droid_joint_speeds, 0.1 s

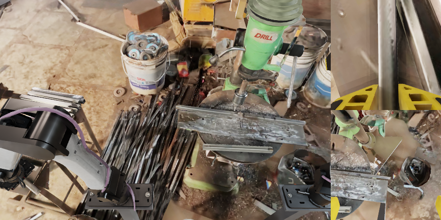R joints -13 77 97 -82 -6 -11, 277 -356 304, 48 0 -88, -1 -100 0, 94. L joints 85 105 48 -8 12 24, 70 674 -15, 25 39 -89, 85 -53 1, 18. Camera -231 163 760, 61 1 -80, 1 -100 0

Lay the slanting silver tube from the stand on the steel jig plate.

[0.00, 0.00, 0.00, 0.00, 0.00, 0.00, 0.00, -0.16, -0.59, 0.24, -0.84, 0.07, 0.12, 1.00]
